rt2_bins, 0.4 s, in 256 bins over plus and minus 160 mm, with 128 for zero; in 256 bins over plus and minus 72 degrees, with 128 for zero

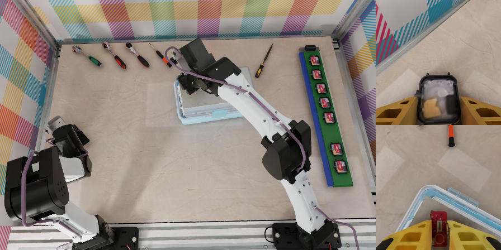R 482 45 137, 44 33 -83, 60 -80 0, 13. L 351 480 13, 65 54 -53, 64 -77 -1, 37. Camera 28 38 902, 36 1 -93, -2 -100 -2

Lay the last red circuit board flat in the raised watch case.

0 108 118 144 135 141 109 255 113 75 153 128 127 101 255
